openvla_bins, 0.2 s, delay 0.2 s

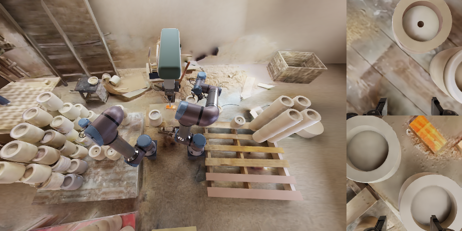R 239 -177 1308, 0 52 85, -71 -60 36, 61. L -712 212 1253, -1 51 86, -71 60 -37, 62. Camera 1403, 0 -52 -86

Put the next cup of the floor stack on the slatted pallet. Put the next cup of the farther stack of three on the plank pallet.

128 128 128 128 128 128 179 137 85 135 128 128 128 177
